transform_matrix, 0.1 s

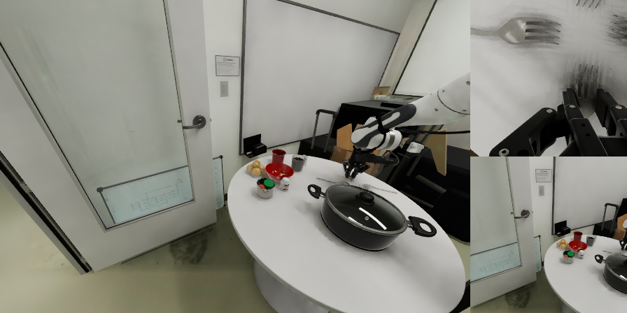R 640 -329 20, 2 1 -100, 74 67 2, 24. Camera 410 657 537, 72 -51 -47, -57 -82 1
matrix: -0.669 0.743 0.017 0.640 0.743 0.669 0.014 -0.329 -0.001 0.023 -1.000 0.020; gripper: 0.024

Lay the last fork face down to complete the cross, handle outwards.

matrix: -0.661 0.750 -0.004 0.638 0.750 0.661 0.008 -0.330 0.009 0.002 -1.000 0.023; gripper: 0.000
